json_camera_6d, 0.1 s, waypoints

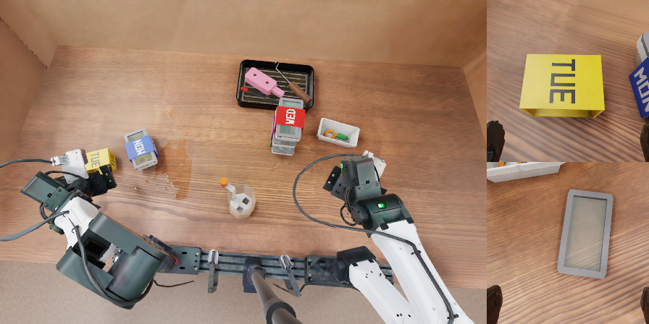R 294 59 758, 27 -16 95, 88 45 -17, 91. L -432 29 797, -20 -43 88, 96 -27 9, 94. Camera 858, 1 -37 -93
{"right": {"position": [0.294, 0.059, 0.758], "rotation": [0.398, -0.879, -0.261, 0.877, 0.448, -0.173], "gripper": 0.091}, "left": {"position": [-0.432, 0.029, 0.797], "rotation": [-0.198, -0.865, -0.461, 0.960, -0.266, 0.087], "gripper": 0.094}}

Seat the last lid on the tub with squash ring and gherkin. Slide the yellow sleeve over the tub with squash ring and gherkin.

{"right": {"position": [0.300, 0.070, 0.775], "rotation": [0.412, -0.874, -0.257, 0.869, 0.462, -0.178], "gripper": 0.091}, "left": {"position": [-0.440, 0.019, 0.790], "rotation": [-0.168, -0.861, -0.479, 0.962, -0.250, 0.113], "gripper": 0.095}}
